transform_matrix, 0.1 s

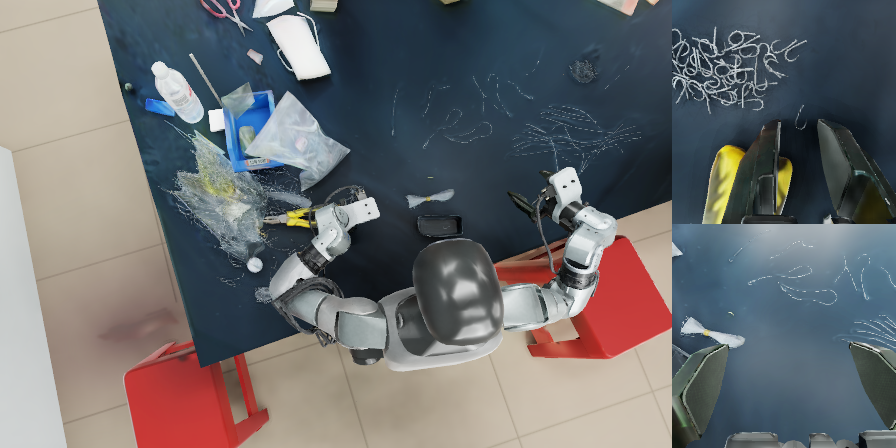R 243 -268 176, 72 35 -60, 41 -91 -4, 82. L 232 113 12, 7 -34 -94, -98 -21 0, 24. Camera 63 186 1041, 16 -3 -99, -12 -99 1
right matrix: 0.557 0.408 0.723 0.243 0.219 -0.912 0.346 -0.268 0.801 -0.035 -0.598 0.176; gripper: 0.082
left matrix: 0.195 -0.978 0.071 0.232 -0.919 -0.208 -0.336 0.113 0.343 0.000 -0.939 0.012; gripper: 0.024

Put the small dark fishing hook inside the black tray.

right matrix: 0.557 0.407 0.724 0.243 0.219 -0.913 0.345 -0.268 0.801 -0.034 -0.598 0.176
left matrix: 0.195 -0.979 0.062 0.230 -0.919 -0.205 -0.338 0.112 0.343 0.009 -0.939 0.009
